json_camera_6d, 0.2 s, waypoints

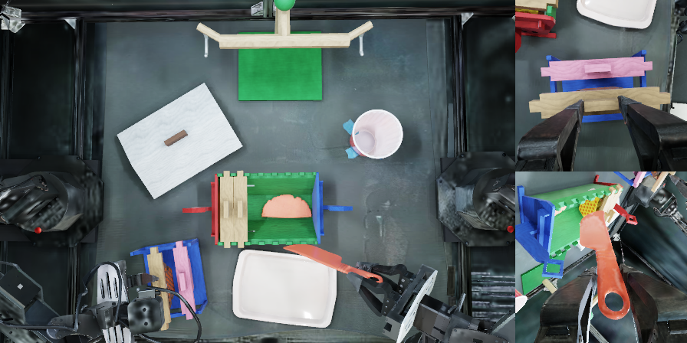R 168 170 666, -77 -29 57, -64 33 -70, 21. L -191 222 738, 47 0 88, 15 99 -8, 33. Camera 900, -2 -7 -100
{"right": {"position": [0.168, 0.170, 0.666], "rotation": [-0.014, 0.901, 0.435, -0.637, 0.327, -0.698], "gripper": 0.021}, "left": {"position": [-0.191, 0.222, 0.738], "rotation": [0.870, -0.169, -0.464, 0.151, 0.986, -0.076], "gripper": 0.033}}

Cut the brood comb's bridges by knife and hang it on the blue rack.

{"right": {"position": [0.168, 0.170, 0.666], "rotation": [-0.015, 0.900, 0.435, -0.637, 0.327, -0.698], "gripper": 0.000}, "left": {"position": [-0.189, 0.223, 0.772], "rotation": [0.870, -0.170, -0.463, 0.153, 0.985, -0.076], "gripper": 0.000}}
